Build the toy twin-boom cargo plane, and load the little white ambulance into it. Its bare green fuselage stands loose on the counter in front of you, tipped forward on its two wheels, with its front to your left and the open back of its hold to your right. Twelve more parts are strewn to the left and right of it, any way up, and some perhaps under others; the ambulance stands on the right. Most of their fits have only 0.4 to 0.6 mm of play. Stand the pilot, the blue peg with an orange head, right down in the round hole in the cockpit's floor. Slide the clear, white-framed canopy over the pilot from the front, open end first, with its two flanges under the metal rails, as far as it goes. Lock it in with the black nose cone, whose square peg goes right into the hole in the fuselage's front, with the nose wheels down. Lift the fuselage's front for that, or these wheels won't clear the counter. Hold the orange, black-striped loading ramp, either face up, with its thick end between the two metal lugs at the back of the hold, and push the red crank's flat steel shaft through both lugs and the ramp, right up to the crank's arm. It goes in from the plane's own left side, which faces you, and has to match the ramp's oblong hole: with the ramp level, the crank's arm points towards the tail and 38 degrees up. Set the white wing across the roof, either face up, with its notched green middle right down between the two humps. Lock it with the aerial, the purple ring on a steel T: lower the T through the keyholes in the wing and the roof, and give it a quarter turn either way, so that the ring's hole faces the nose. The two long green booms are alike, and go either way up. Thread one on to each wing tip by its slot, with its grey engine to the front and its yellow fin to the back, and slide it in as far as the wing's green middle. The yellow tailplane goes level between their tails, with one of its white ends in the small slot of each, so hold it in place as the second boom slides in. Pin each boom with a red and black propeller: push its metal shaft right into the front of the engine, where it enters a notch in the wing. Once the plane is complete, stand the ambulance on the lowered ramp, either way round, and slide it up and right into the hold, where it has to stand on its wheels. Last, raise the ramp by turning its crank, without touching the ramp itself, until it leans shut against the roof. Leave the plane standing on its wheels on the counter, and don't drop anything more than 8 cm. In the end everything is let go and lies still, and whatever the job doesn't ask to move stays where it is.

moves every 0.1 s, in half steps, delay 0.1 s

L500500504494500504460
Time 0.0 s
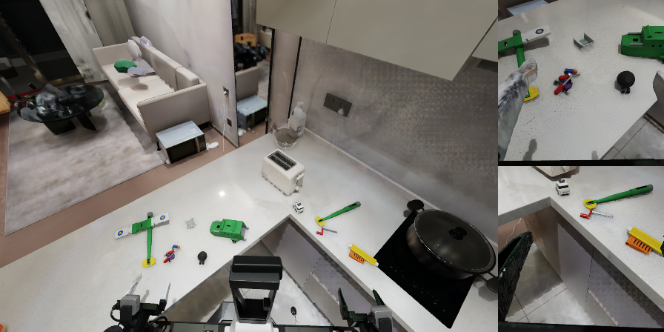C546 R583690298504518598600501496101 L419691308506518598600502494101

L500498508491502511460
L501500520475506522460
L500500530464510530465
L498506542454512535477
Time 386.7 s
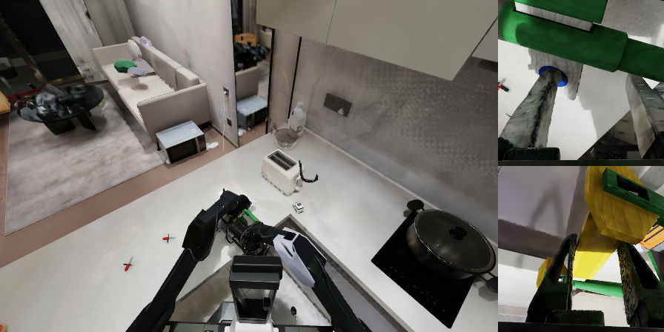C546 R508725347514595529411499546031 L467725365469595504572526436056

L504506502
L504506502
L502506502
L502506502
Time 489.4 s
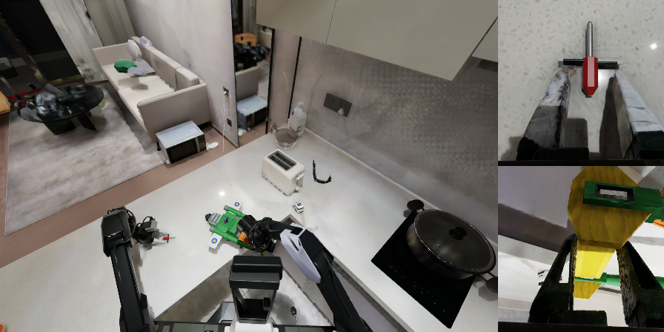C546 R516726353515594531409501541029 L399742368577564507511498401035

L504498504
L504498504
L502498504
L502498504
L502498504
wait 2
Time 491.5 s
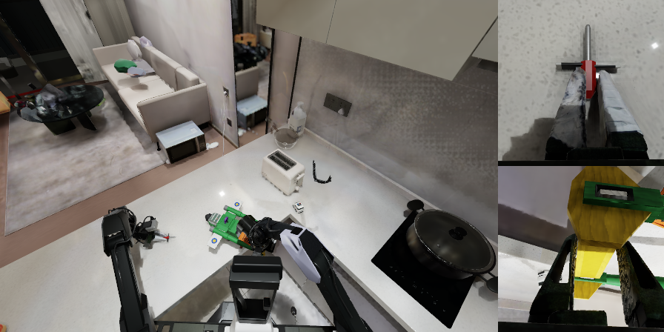C546 R516726353515594531409501541029 L400741368577564507510499401011

L535458508514514499490
L567454520528528498490
L588454525536536500490
L604458528540542500490
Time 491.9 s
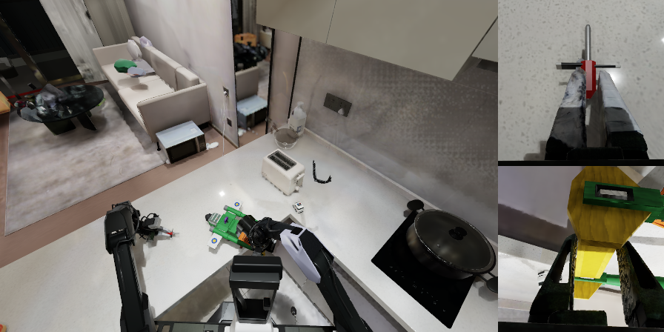C546 R516726353515594531409501541029 L408734371578562506498512401011

L606458526540544498490
L606460526540544498490
L604464526540542500490
L589474517532532500490
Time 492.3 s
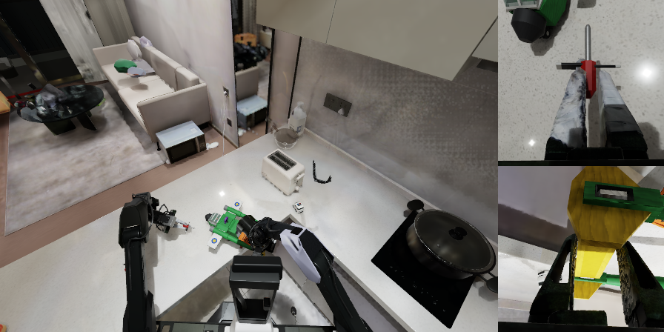C546 R516726353515594531409501541029 L427727376579561500470539413011

L577482509524524499490
L548494499512514499490
L526502494504506500490
L508504494
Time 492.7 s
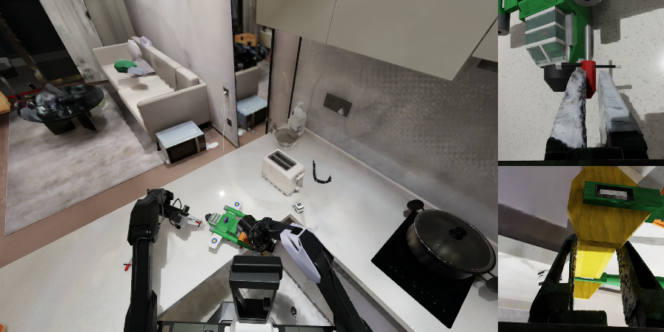C546 R516726353515594531409501541029 L440724378580561497459551424011

hold
hold
hold
hold
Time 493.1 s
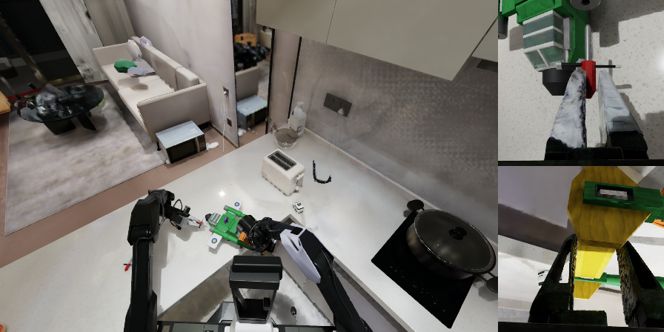C546 R516726353515594531409501541029 L441724378580561497458551425011

L502500498498498498490
L506500496496498498490
L512498493
L517496491
L517496491
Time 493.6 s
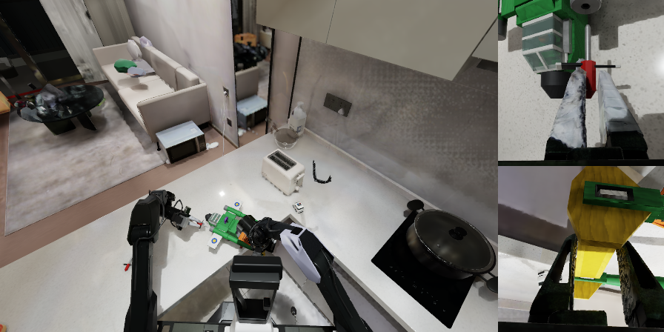C546 R516726353515594531409501541029 L442724377580560497459550423011

L514496493
L506498498
hold
hold
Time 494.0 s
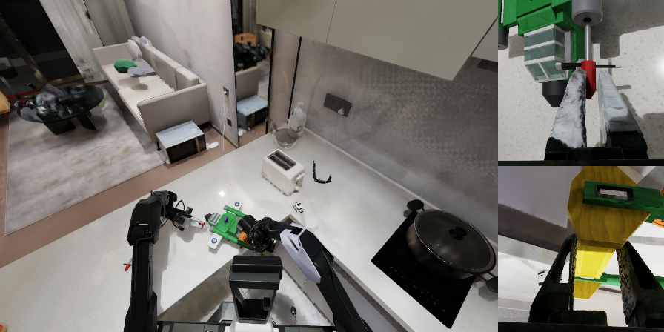C546 R516726353515594531409501541029 L444724376580560496459550423011

hold
L500500500498500500507
L500500498496500502500
L502500498
L504500498
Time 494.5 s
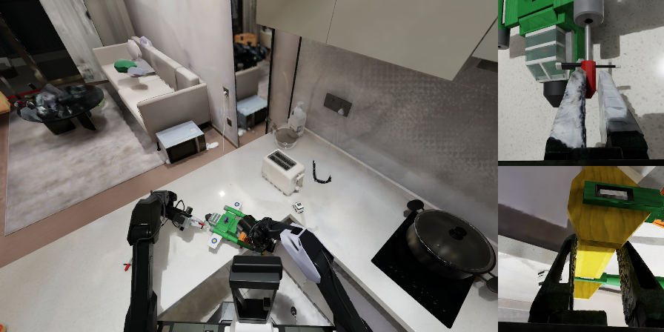C546 R516726353515594531409501541029 L444723376580560496459549423011

L508500496
L512500493
L512500493
L510500493
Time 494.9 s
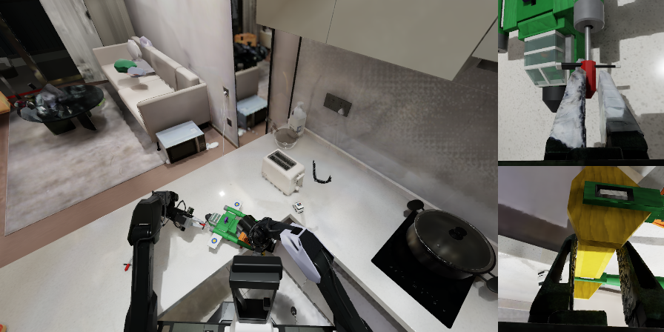C546 R516726353515594531409501541029 L446723375580560496459548422011

L506498496
L504498498
hold
hold
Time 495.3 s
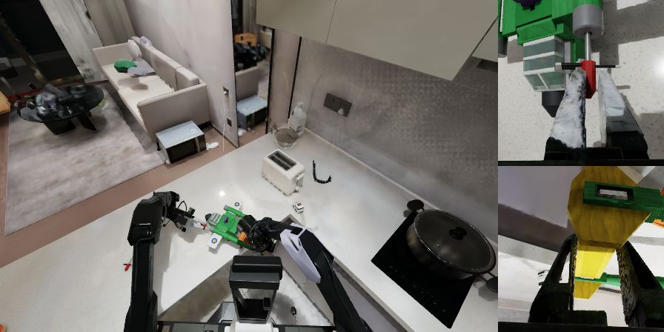C546 R516726353515594531409501541029 L447723374580560496459548423011

L504498498
L506500496496500502500
L512500493
L514500493
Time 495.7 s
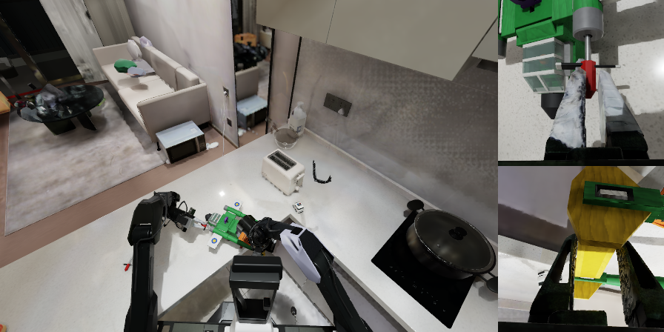C546 R516726353515594531409501541029 L447723374579561495459547422011

L515500491
L515500491
L519500491
L523502487
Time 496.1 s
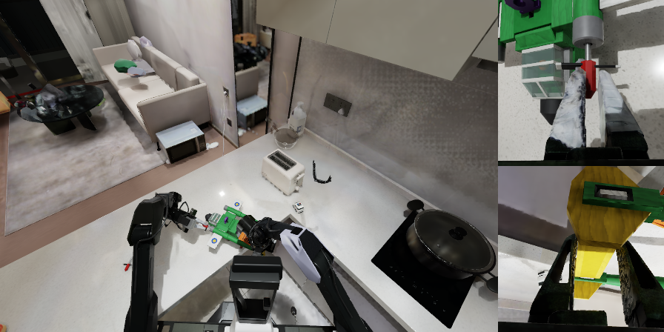C546 R516726353515594531409501541029 L449723373579562496459547422011

L525500486
L521500489
L506500496
hold
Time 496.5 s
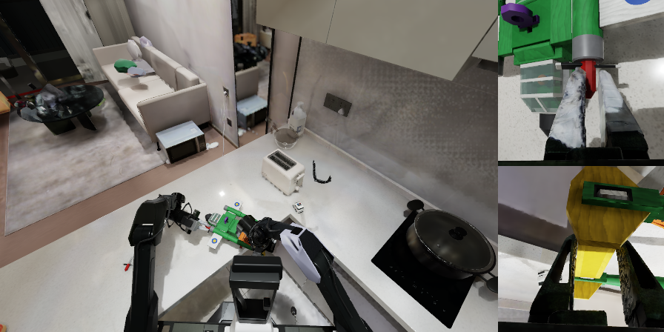C546 R516726353515594531409501541029 L452724372579561495459547422011

hold
hold
L502498498500500500523
L502498500500500500523
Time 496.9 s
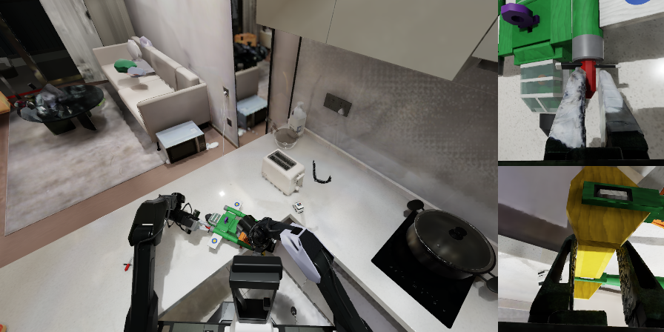C546 R516726353515594531409501541029 L452724371579561495459547422015

L500500500500500500515
hold
hold
hold
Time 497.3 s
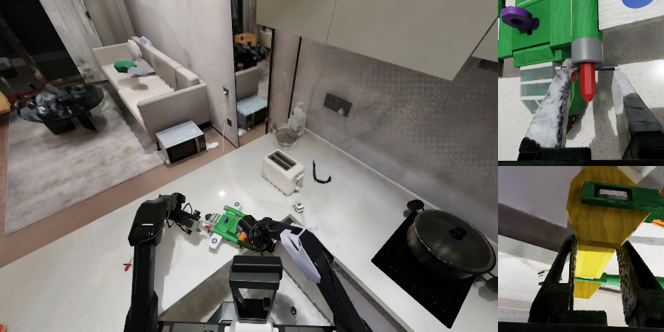C546 R516726353515594531409501541029 L453724371579561495458547422033

hold
L494496500
L488490501
L474478502498498502500
L460470502496494504500
L442476493485482513500
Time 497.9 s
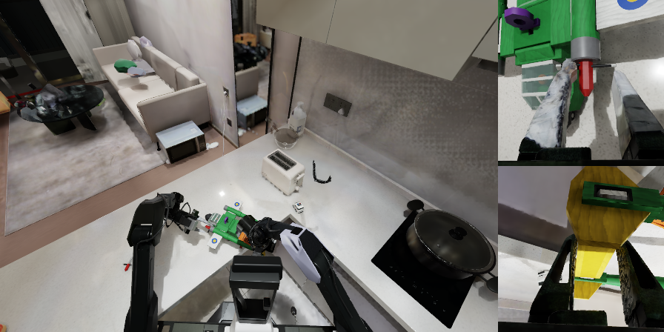C546 R516726353515594531409501541029 L450721371579561494458545421033

L429486484475472522500
L420498475466462528500
L414506469462458532500
L412510467462454532500
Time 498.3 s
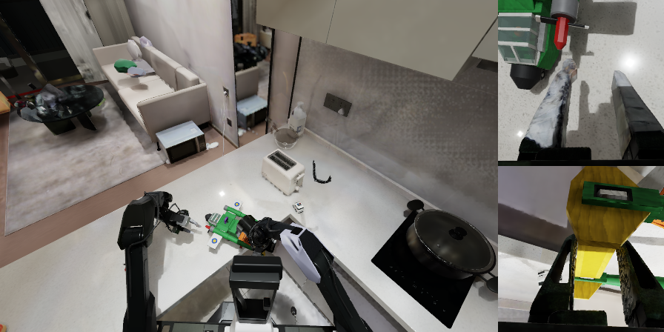C546 R516726353515594531409501541029 L437720367569572496471522407033

L412510467462452532500
L414510467464452532500
L414510467466452532500
L414510467468450532500
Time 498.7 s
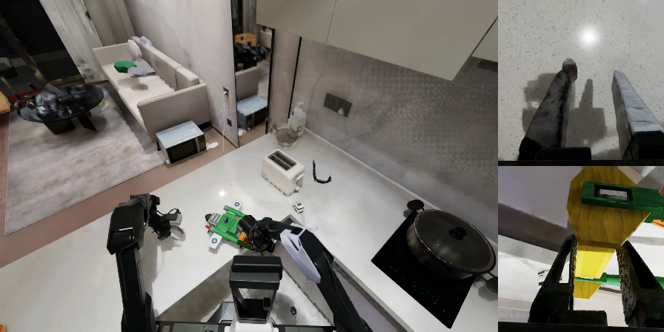C546 R516726353515594531409501541029 L420722361552585495502492400033

L414510467468450532500
L414510465470448532500
L414510467472448532500
L412510467474448534500
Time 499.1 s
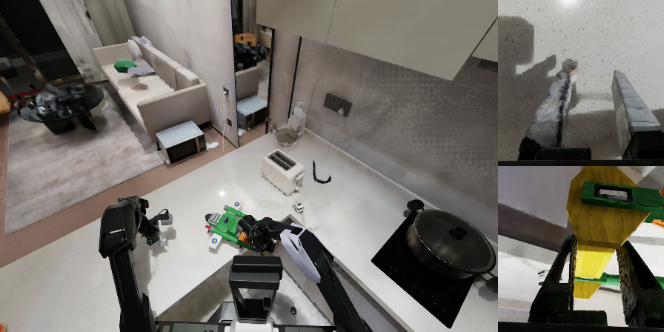C546 R516726353515594531409501541029 L404725355534594490541476412033

L414510467474446534500
L414512467474446534500
L414514465476446533500
L412518465476446535500
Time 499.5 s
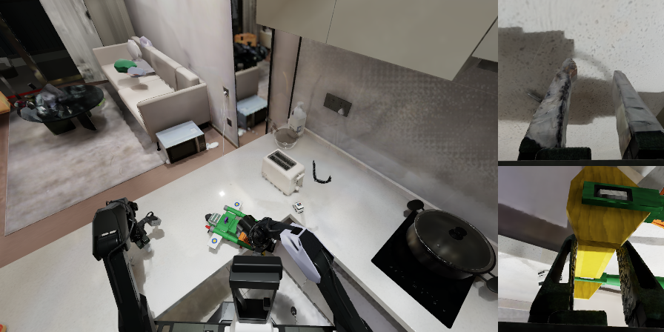C546 R516726353515594531409501541029 L387727349516597482576476439033

L412516465478446535500
L418516469480450533500
L424514468482454533500
L445510477487468523500
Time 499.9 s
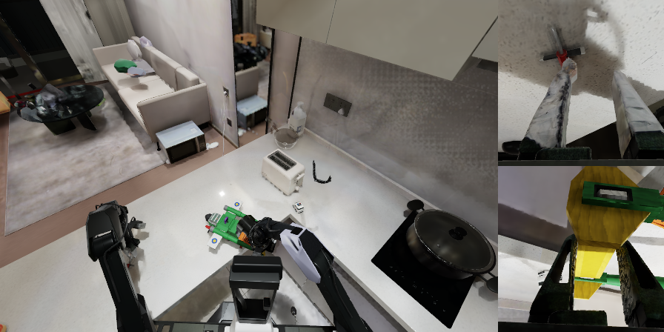C546 R516726353515594531409501541029 L371729342500596471596492474033

L465508484493480512500
L484504493496490506500
L492502496
L498502498
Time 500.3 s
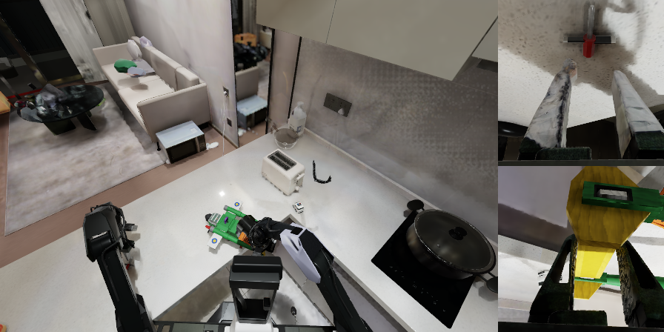C546 R516726353515594531409501541029 L365730340496594466599500486033

L498502496
L498502496
L496502498
hold
hold
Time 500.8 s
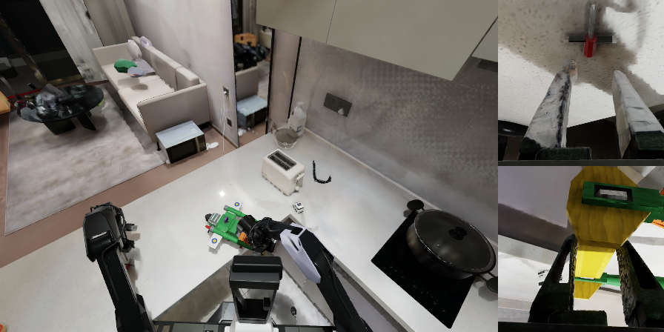C546 R516726353515594531409501541029 L365730340495594466599500486033

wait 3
L500506498
L502514494502502502500
L501528490
L503536484502502502500
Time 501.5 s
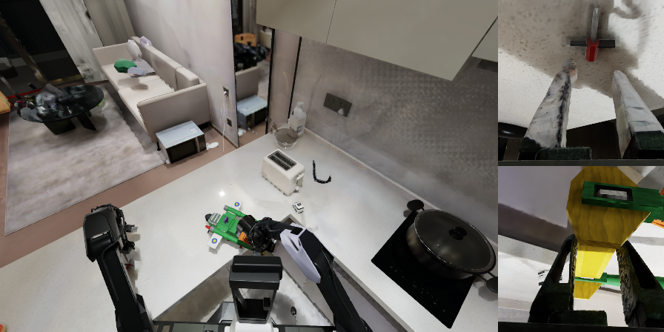C546 R516726353515594531409501541029 L365733339495594466599501486033

L501534486
L501530486
L499526490
L499524490
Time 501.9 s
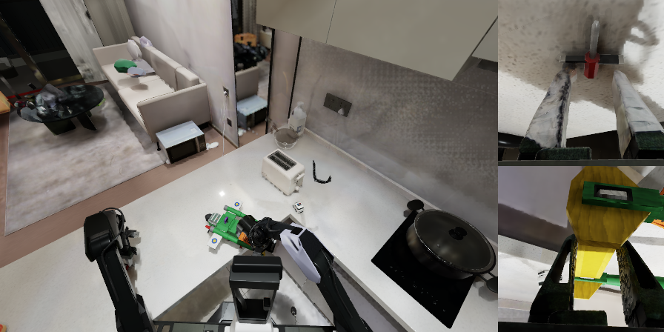C546 R516726353515594531409501541029 L365739337494594468599502486033

L500520492
L500514494
L500506496
hold
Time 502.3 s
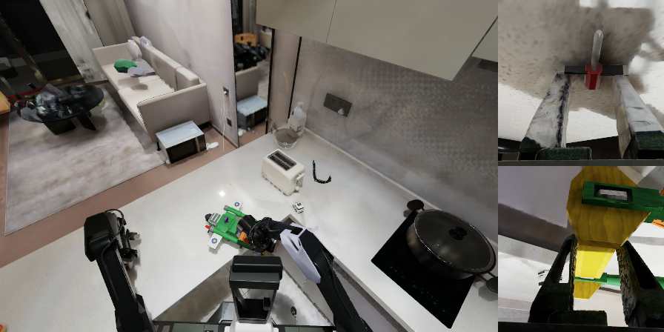C546 R516726353515594531409501541029 L364742336494594467599502486033

hold
hold
hold
L500500500500502500466
L500500500500502500466
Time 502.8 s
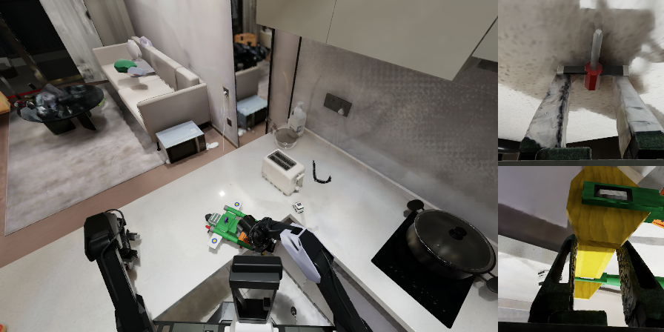C546 R516726353515594531409501541029 L364742335494594467599502486027

L500500502502500500480
L500500502502500500489
L500500502500500500489
L500500500500500500489
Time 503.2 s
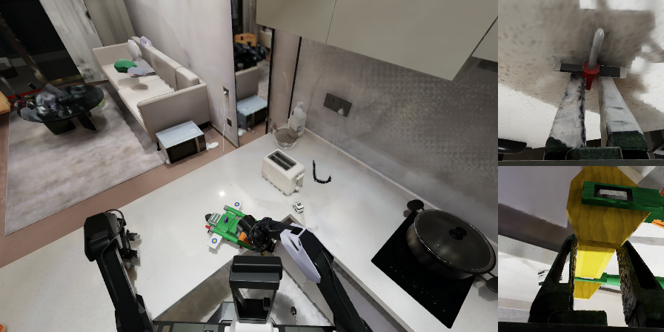C546 R516726353515594531409501541029 L364742335494594467599502485012

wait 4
L500492504
L502482506502504500490
L510466529504518502490
L517452553508530504490
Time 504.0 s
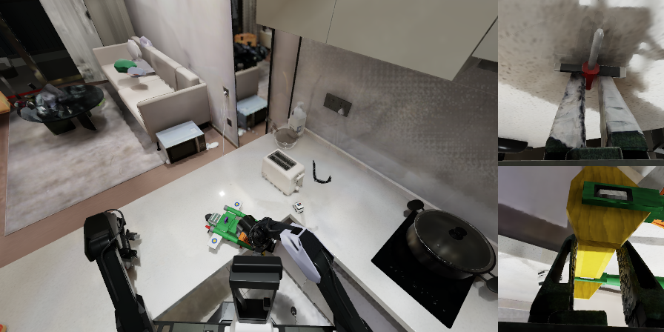C546 R516726353515594531409501541029 L365741336493594468599501483011

L536450592516548505490
L549454613518560507490
L563460622521566509490
L573466624521566509490
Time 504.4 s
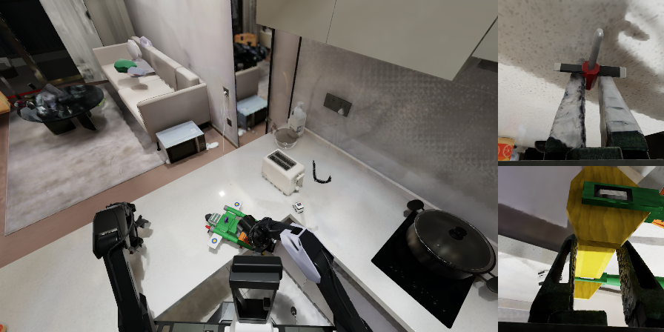C546 R516726353515594531409501541029 L371733352482596481588507452011

L585470617520564507490
L591472613520564507490
L600476604519562509490
L606478600521558509490
